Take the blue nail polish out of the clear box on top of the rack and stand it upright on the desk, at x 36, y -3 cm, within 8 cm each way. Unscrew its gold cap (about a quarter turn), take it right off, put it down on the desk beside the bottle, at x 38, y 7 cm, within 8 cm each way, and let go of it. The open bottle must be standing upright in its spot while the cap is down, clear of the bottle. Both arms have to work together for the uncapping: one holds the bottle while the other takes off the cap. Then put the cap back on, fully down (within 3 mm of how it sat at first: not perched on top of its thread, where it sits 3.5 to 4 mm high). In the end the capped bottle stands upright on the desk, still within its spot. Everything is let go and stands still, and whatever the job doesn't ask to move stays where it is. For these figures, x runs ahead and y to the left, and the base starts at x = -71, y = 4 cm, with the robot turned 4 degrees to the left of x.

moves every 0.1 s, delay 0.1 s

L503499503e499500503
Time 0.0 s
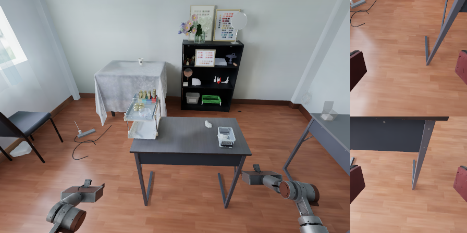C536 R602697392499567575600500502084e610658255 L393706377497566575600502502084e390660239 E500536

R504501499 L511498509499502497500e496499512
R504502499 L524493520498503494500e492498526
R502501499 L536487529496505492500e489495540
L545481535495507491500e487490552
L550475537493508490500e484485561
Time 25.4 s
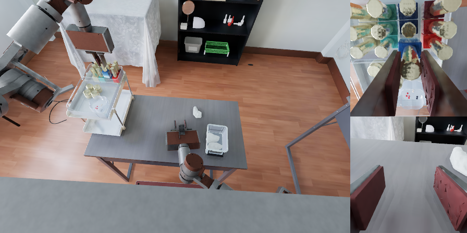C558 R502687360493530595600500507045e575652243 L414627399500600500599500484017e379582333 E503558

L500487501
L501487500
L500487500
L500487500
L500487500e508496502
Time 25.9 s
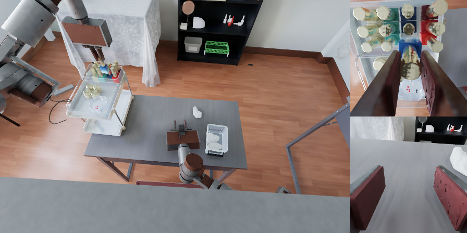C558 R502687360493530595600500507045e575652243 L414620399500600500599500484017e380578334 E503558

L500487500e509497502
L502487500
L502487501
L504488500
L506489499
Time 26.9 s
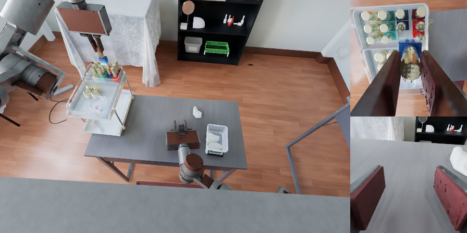C558 R502687360493530595600500507045e575652243 L419608399500600500599500484017e386573336 E503558

L508490499
L505493499
L503495500
L502497500
hold
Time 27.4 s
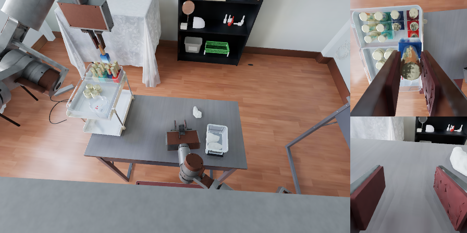C558 R502687360493530595600500507045e575652243 L421604398500600500599500484017e390571337 E503558

hold
hold
L504504500500502501490e503502500
L515516501499507501490e510506500
L531532500499514501490e519513499
L546547498498520501490e527520497
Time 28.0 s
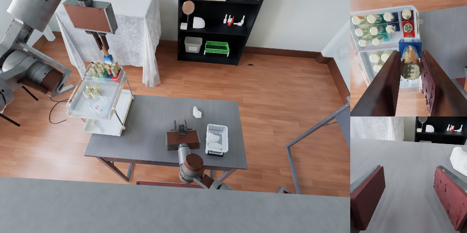C558 R502687360493530595600500507045e575652243 L426608399499600500597501476017e393573337 E503558

L558558494498525501490e534523495
L566566488498529501490e539526492
L572570482498532500490e543528489
L575570475498534500490e546527486
L576567470499535499490e546526483
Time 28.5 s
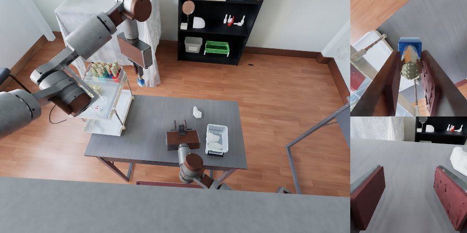C558 R502687360493530595600500507045e575652243 L459641393497600498572501431017e412585333 E503558

L574562466500534498490e544524481
L568555464500532498490e540520480
L560545466500529498490e537515481
L551535470501524498490e531512483
L539524476501517498490e522508486
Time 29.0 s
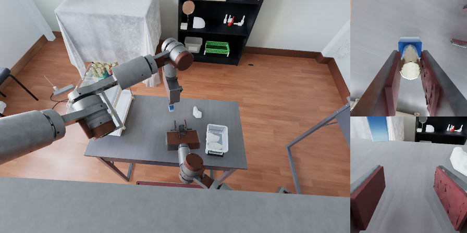C558 R502687360493530595600500507045e575652243 L493669376499600500521500402017e432595324 E503558

L522514485500510499490e513505492
L508505494500504500490e505502497
L502501499
hold
hold
